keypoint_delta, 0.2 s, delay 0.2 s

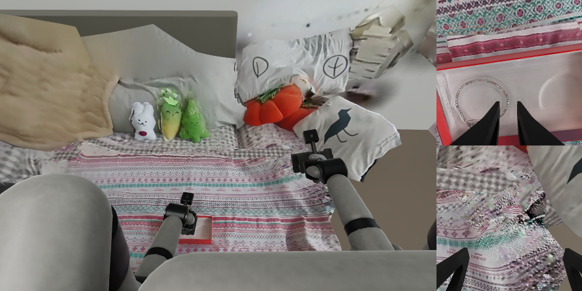R 335 621 528, 13 66 74, 98 -22 2, 89. L -132 823 355, 0 96 28, 99 5 -16, 17. Base. Camera 901, 0 72 69, 100 0 0

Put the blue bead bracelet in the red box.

R500500500 L500461481506501495497500503
